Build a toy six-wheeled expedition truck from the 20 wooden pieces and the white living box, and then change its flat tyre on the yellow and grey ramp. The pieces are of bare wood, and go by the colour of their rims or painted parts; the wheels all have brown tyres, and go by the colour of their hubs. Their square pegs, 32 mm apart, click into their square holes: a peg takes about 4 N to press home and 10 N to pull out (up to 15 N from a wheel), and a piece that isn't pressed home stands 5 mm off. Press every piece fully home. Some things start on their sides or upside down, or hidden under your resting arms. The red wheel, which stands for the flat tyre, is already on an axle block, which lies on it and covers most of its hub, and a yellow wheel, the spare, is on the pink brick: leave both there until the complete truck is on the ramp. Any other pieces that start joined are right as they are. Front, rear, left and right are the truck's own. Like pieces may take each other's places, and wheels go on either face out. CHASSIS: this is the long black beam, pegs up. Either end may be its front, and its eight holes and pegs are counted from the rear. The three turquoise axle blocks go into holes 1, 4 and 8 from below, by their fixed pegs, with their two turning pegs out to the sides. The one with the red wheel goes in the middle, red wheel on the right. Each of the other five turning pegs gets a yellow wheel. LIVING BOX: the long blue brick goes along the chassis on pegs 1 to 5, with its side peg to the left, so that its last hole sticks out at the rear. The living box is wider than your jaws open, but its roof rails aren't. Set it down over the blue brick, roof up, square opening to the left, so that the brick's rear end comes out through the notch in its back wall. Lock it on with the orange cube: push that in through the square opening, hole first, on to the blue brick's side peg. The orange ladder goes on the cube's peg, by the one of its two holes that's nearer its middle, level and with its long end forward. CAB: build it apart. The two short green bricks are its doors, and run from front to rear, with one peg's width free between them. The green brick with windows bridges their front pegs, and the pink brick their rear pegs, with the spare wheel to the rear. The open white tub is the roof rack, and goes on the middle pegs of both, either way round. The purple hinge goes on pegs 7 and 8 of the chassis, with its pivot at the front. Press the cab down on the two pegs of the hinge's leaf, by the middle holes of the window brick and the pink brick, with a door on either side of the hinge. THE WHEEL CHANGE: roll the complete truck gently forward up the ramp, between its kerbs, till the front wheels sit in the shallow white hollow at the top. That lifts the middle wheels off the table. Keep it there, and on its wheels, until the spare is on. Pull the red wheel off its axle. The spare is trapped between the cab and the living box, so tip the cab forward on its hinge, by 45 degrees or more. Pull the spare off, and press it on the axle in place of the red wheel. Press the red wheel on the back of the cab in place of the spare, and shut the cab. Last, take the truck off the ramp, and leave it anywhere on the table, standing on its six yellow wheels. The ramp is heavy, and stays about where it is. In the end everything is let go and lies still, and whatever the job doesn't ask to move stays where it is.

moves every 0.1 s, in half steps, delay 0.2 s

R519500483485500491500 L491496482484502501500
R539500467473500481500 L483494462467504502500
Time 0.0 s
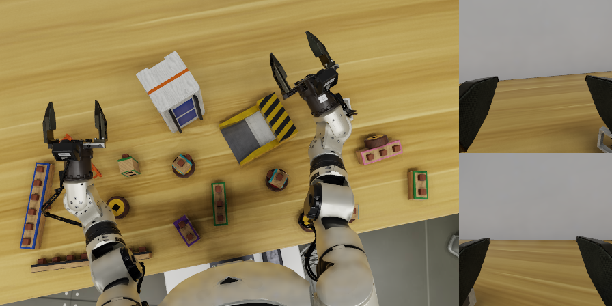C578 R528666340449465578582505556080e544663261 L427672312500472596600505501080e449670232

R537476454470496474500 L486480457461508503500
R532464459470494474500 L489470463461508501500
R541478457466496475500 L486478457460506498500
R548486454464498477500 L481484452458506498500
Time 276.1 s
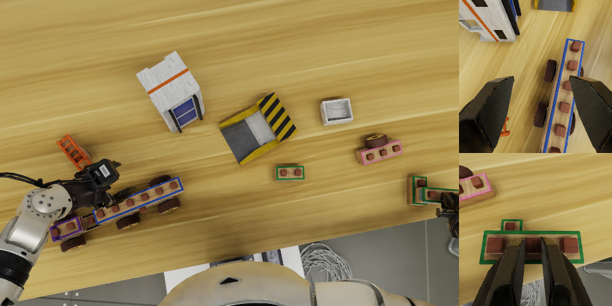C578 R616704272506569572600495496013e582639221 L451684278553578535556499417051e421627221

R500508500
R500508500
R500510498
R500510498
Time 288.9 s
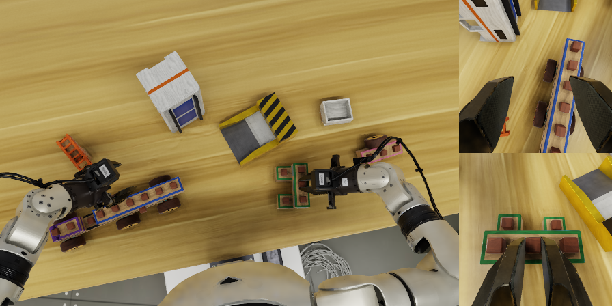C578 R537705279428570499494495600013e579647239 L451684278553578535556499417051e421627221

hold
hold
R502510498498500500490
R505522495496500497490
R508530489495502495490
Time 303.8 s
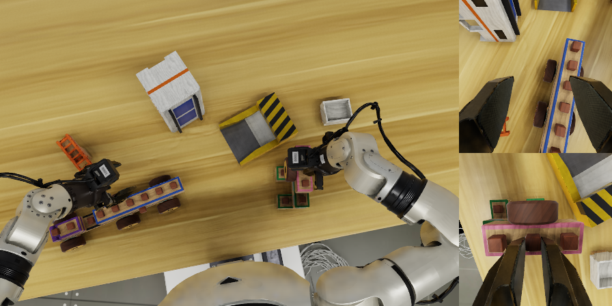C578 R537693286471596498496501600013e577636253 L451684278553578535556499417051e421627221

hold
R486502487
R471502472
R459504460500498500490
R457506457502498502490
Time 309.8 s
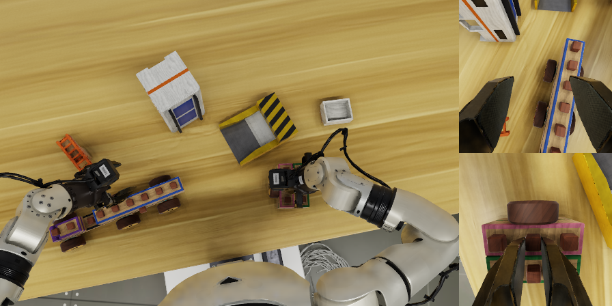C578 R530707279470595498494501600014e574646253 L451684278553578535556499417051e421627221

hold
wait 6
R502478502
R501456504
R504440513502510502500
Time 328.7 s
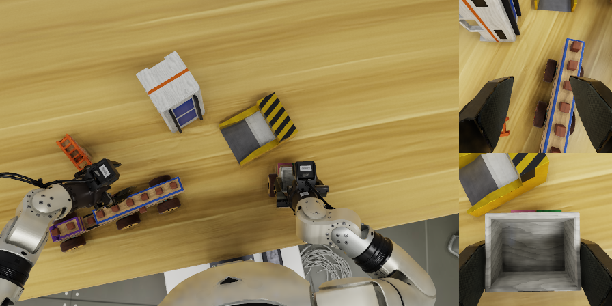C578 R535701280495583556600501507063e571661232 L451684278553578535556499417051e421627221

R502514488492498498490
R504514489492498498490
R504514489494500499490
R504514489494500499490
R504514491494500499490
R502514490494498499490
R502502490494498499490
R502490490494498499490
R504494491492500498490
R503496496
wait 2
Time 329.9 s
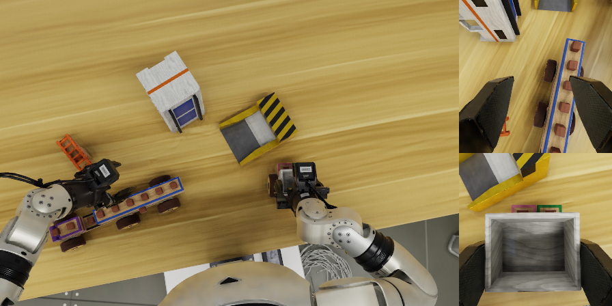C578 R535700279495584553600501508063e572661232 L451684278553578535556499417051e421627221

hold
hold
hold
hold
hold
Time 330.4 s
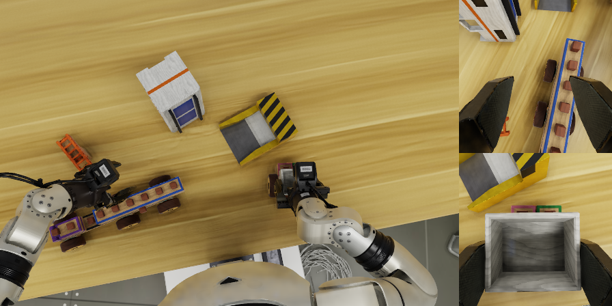C578 R535700279495584553600501507063e571661233 L451684278553578535556499417051e421627221

R504500501501502496490
R506498501501504494490
R504502501
R498504500
R496504499
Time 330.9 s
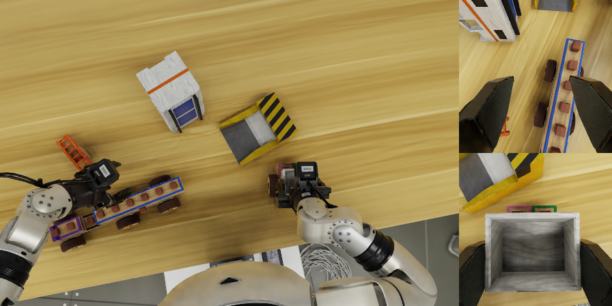C578 R536700279498585553600499506063e571661233 L451684278553578535556499417051e421627221

hold
hold
hold
R496498499500500502490
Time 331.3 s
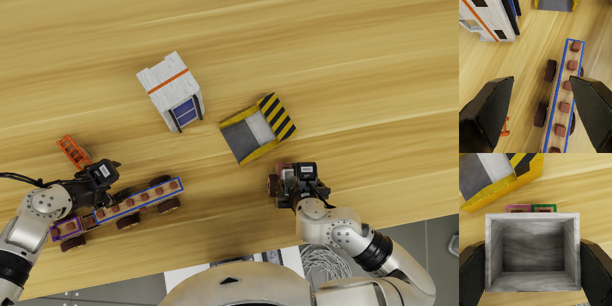C578 R536701279498585553600498506063e571661233 L451684278553578535556499417051e421627221

R494494501
R494498501
R496500501
hold
hold
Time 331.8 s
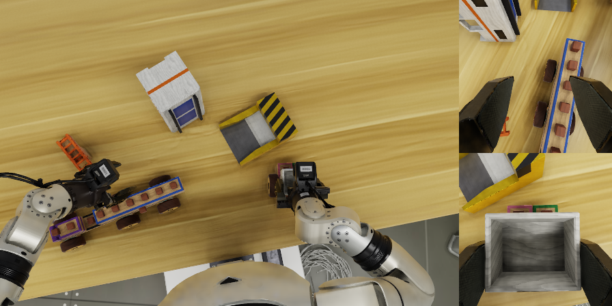C578 R535700279498585553600499505063e571662233 L451684278553578535556499417051e421627221

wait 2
R500502498
hold
R500504498
R498506500
R500508500
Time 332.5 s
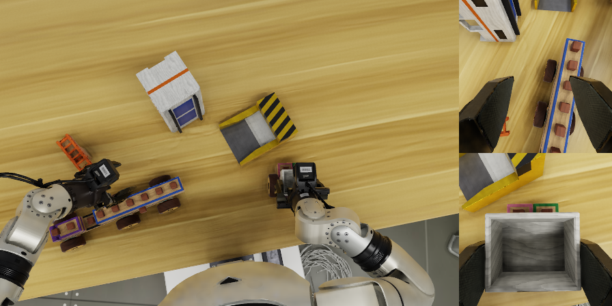C578 R535701279498585553600499505063e571662232 L451684278553578535556499417051e421627221

R500508498
R500510498
R500510498
R500508498
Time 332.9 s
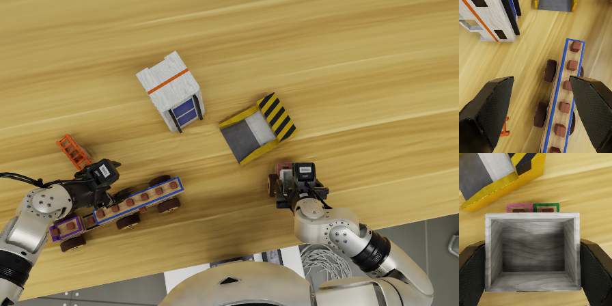C578 R535702279498585553600499505063e570662232 L451684278553578535556499417051e421627221

R500504498
hold
hold
R500504498
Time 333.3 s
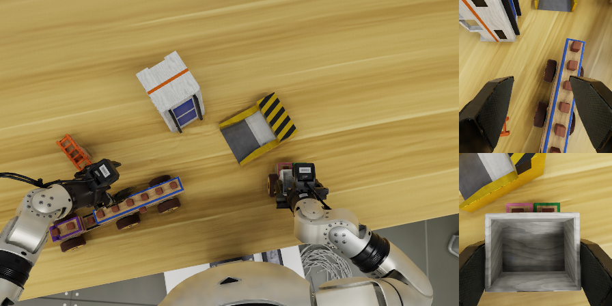C578 R535703279498584554600499505063e570662232 L451684278553578535556499417051e421627221

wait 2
R501510496
R501518494
R504524491494500499490
R505524487493500497490
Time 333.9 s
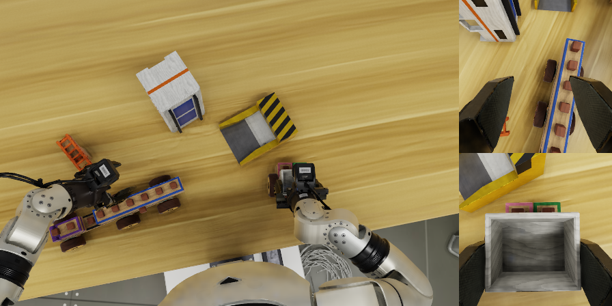C578 R535704279498584554600500505063e570662231 L451684278553578535556499417051e421627221

R505522487493498497490
R504520489493498497490
R502520488492498498490
R501508494496500499490
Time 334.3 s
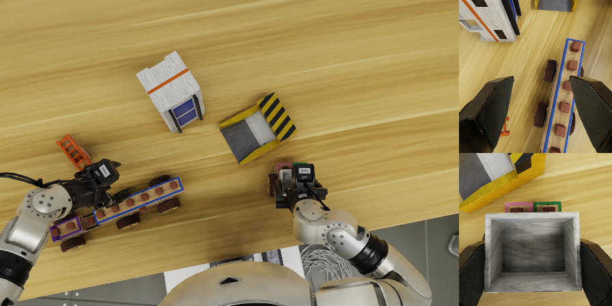C578 R535704279498584555600500505063e570663231 L451684278553578535556499417051e421627221

R500496502500500500490
R500496502
hold
hold
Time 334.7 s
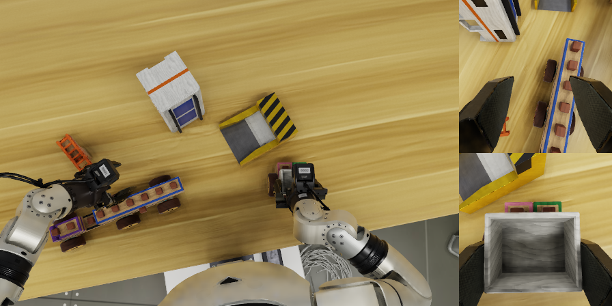C578 R535704279498584555600500505063e570663231 L451684278553578535556499417051e421627221

hold
R496474497498492500490
R493450497498486500490
R482452497500472500490
R474470499504464503490
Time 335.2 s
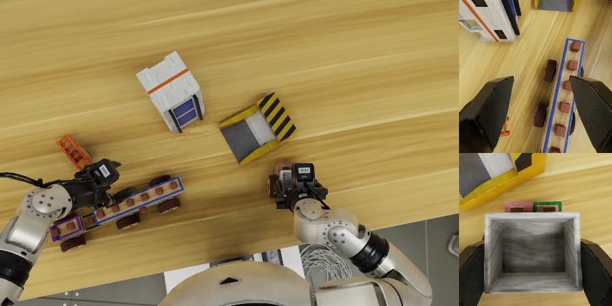C578 R535701278497585552600498509063e571661232 L451684278553578535556499417051e421627221

R473488495502456502490
R472490497504456503490
R474490499504456501490
R471490501504456501490
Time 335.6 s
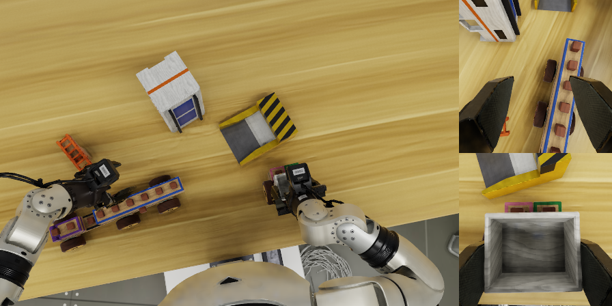C578 R531699277483586549595500533063e573658236 L451684278553578535556499417051e421627221

R474492499504454501490
R474496495502454500490
R478496496504454499490
R476494497504456499490
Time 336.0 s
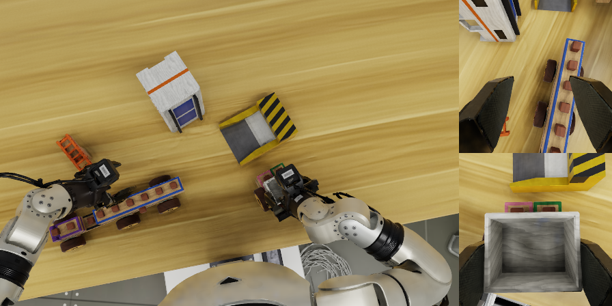C578 R527698276471585543584501554063e575655239 L451684278553578535556499417051e421627221

R476494497504456499490
R474494497504456501490
R476496497504454499490
R476496497504454499490
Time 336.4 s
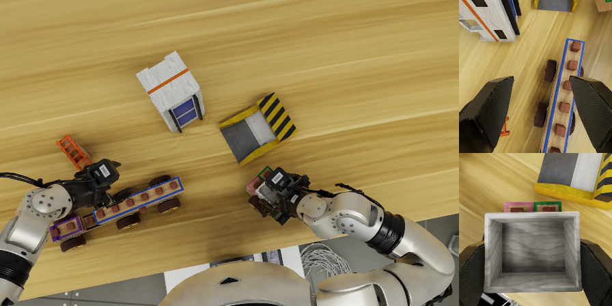C578 R521698275458585532563502578063e575653243 L451684278553578535556499417051e421627221

R476494497504456501490
R478496498502456500490
R476494499504456501490
R473494501504456501490
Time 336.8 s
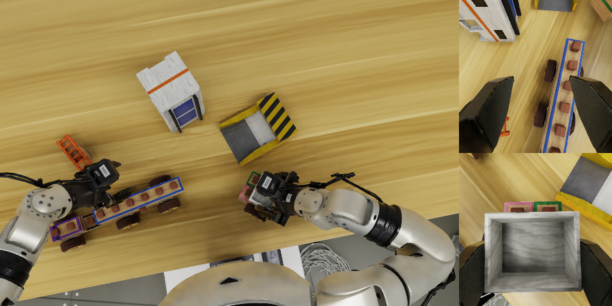C578 R517698273451585518539502592063e574651248 L451684278553578535556499417051e421627221

R474496497504456501490
R476496497504456501490
R476496497504456503490
R476494499504454503490
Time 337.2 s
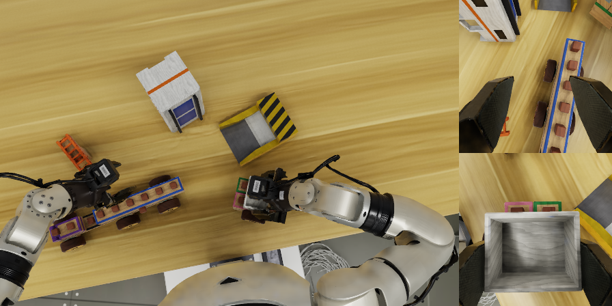C578 R513698272448585506516503599063e572648253 L451684278553578535556499417051e421627221

R474494499504454503490
R474494499506454503490
R472494497504454503490
R472494499506454503490
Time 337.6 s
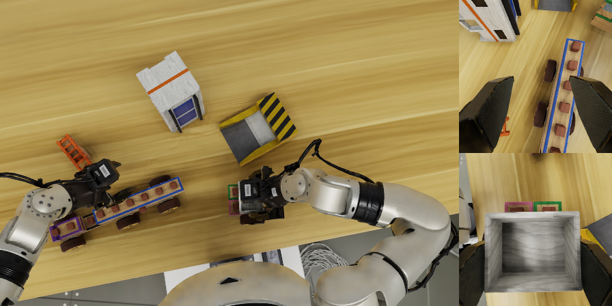C578 R508698271448585489485504599063e569646259 L451684278553578535556499417051e421627221

R472494499506454503490
R474494499504454503490
R473494501504454503490
R473492501506454503490
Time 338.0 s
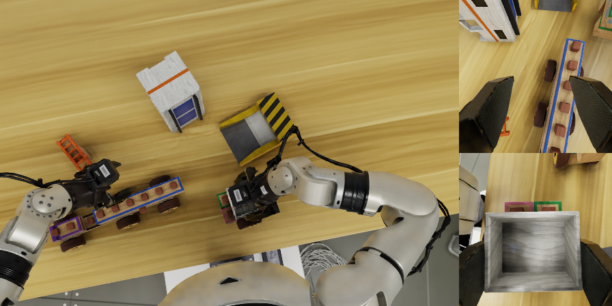C578 R504698269452584477462504592063e565645263 L451684278553578535556499417051e421627221

R475492501506452503490
R475492501506452503490
R473492501506454503490
R475492501504454503490
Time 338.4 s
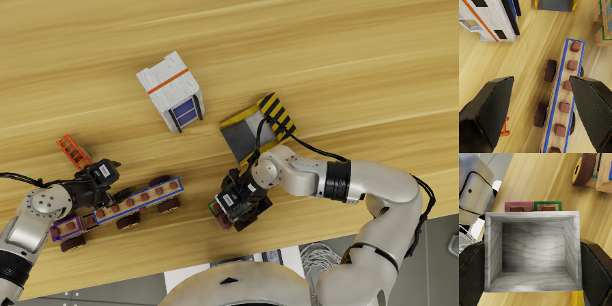C578 R499698267461584462435504576063e558645268 L451684278553578535556499417051e421627221

R481504504504466503490
R488514510506480503490
R492516511506488503490
R492512509506492503490
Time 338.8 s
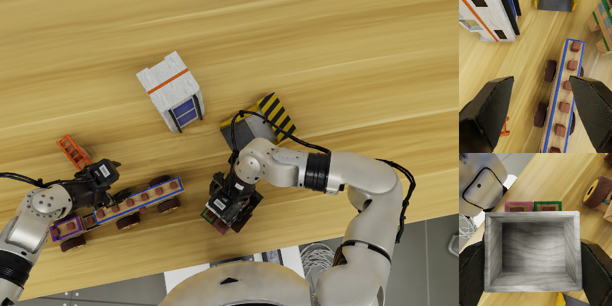C578 R495700266469583454421504561063e553646271 L451684278553578535556499417051e421627221

R492506509506494503490
R494504509506496503490
R492504509503496505490
R492502509503498505490
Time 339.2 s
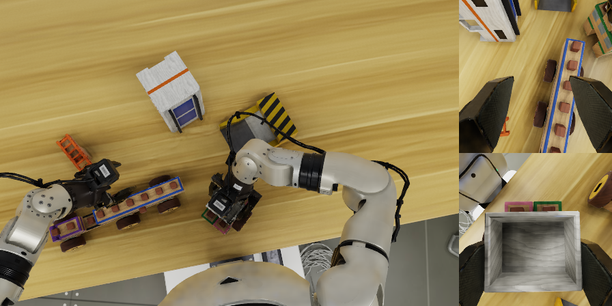C578 R495703266471584454419504558063e551648271 L451684278553578535556499417051e421627221

R492502511503498505490
R492504509506498503490
R492502509
R494502509
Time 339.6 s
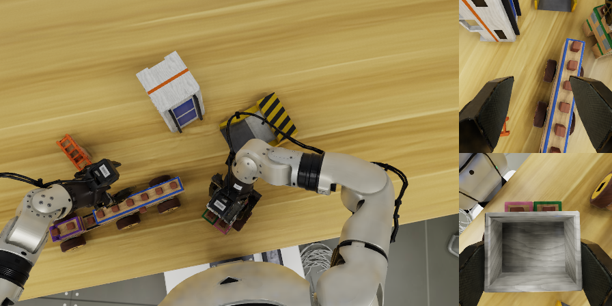C578 R495704266471583453418504557063e551648270 L451684278553578535556499417051e421627221

R494502509
R494502509
R494502509
R494502509
R494502509
R494502509
R494502509
R494502509
R494502509
R495502507
R495502507
R494502509504502503517
R494502509504502503517
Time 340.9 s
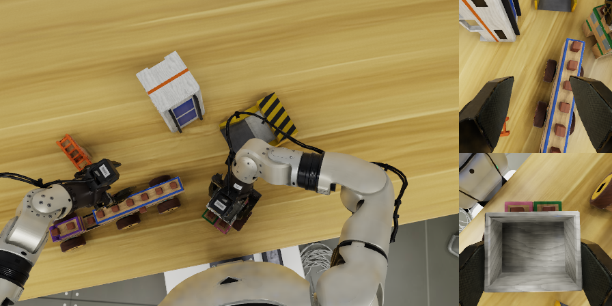C578 R495704266472584453418504557063e551649270 L451684278553578535556499417051e421627221

R495500507504502503514
R492492509
R493492507
R495494507
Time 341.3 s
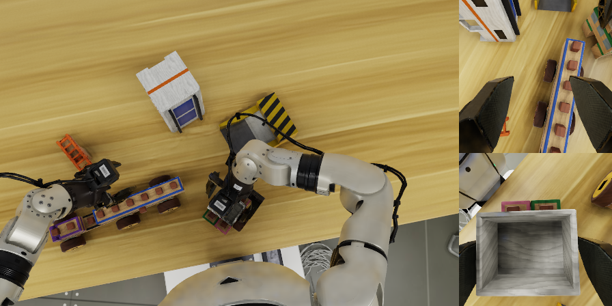C578 R495705266471584453418504558079e551649270 L451684278553578535556499417051e421627221

R497496506
R497498504
hold
hold
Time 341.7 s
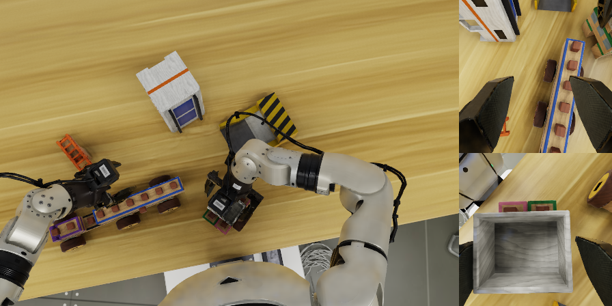C578 R495704267470584454418502558079e551649270 L451684278553578535556499417051e421627221

hold
R502478500 L500500500500500500519
R504456501 L500500500500500500519
R505440497500500502500 L500500500500500500510
R503438493497502504500
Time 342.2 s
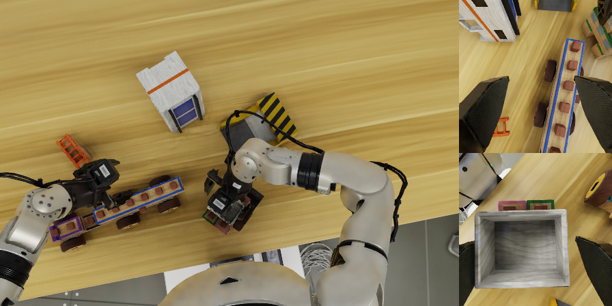C578 R495702267470585456418501558079e551648271 L451684278553578535556499417064e421627221

R495432483495504505500
R486426477493508507500
R486436477493508507500
R483438474491512506500
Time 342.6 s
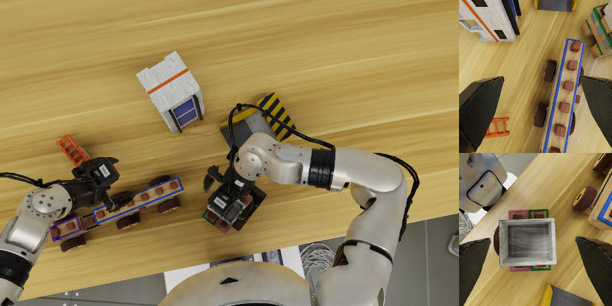C578 R494691267467584457419498559079e554643272 L451684278553578535556499417070e421627221

R475436471490514508500
R471430470488516510500
R473428472488520510500 L517502495500510500500
R472424476488524512500 L532502490500522502500
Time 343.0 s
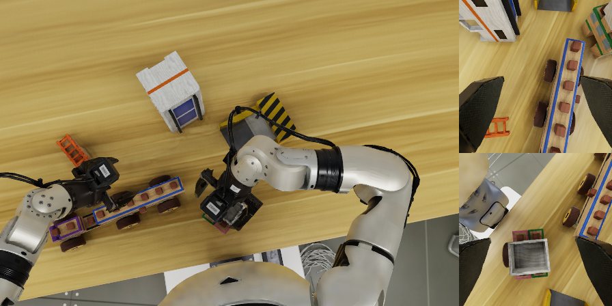C578 R490677262459579455424497565079e554639273 L451684278553578535556499417070e421627221

R476428479488524510500 L539504487501528504500
R482428486486528511500 L548506483501536506500
R489426496485534513500 L557508480498542508500
R506440511485538513500 L561508479498546510500
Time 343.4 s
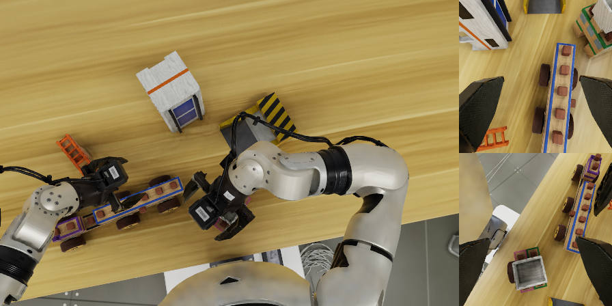C578 R485666259448574457433495574079e553637274 L455684277555578529547500412070e421628223

R520456522488540512500 L559510479498544510500
R540484536488540508500 L557510478498544510500
R555502543491540506500 L555508478498542508500
R542508535495528503500 L536506484499530506500
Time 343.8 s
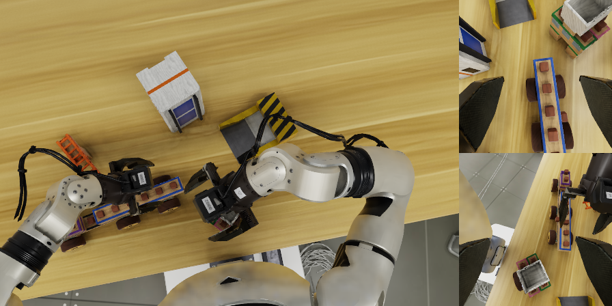C578 R488656263432566468455497589079e558637271 L468685273558581512518501402070e422631229

R539514528499520504500 L531506486499526506500
R547524529498518502500 L533506486499526506500
R560536538498522502500 L540506485501530506500
R556536535502518502500 L538506485501530506500
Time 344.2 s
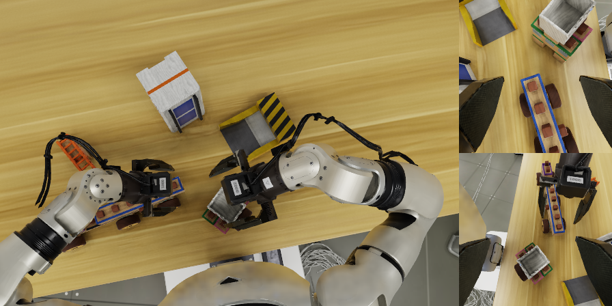C578 R496659268427564477469499595079e567638264 L473686271557582502502501400070e424632234

R559540534504518501500 L540506485501532506500
R559540534504516499500 L540506485499532506500
R559542530505514497500 L537506487498530508500
R562544528505514497500 L535506488500530508500
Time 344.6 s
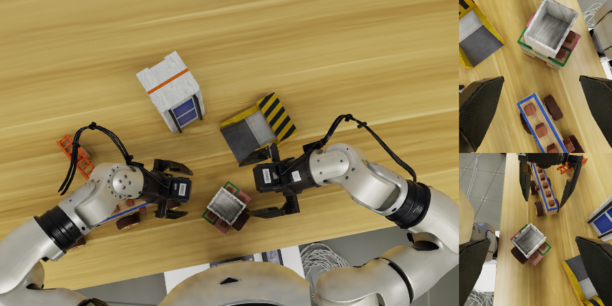C578 R508668274425564486483501599079e577639251 L482687268554584490481501402070e427634240

R562548526505514497500 L535506488500530508500
R561546524505512495500 L533506488501528506500
R555542519505510495500 L531504490501524506500
R550538514503508494500 L526504493501522506500
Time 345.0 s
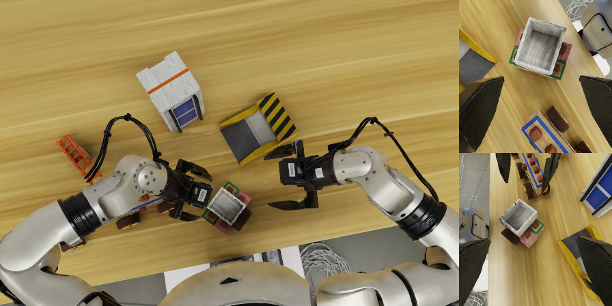C578 R519676278425565494492499600079e580639243 L489687266548585481463500407070e431636247

R541534508501506496500 L522504494501518504500
R533526506501504496500 L515504497499514504500
R520518502 L517502495500516502500
R513510498 L519500496502516502500
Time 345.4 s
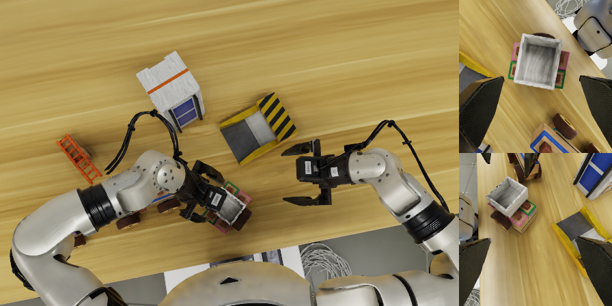C578 R525681280426567499496498600079e581640239 L492688265544586476454499411070e435637251

R507506495 L517500495502516502500
R505506493 L515500497501514504500
R505506495 L515502497501514504500
R505506493 L515502497502514502500
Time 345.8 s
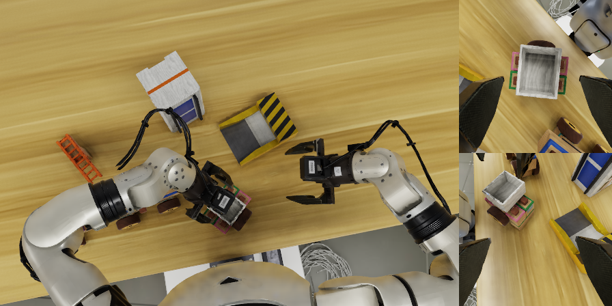C578 R527682281426567500496496600079e581640239 L496688264541587471446498416070e438637254

R505504495 L515502497502512502500
R503504496 L509500498502508502500
L504498501502506502500
hold
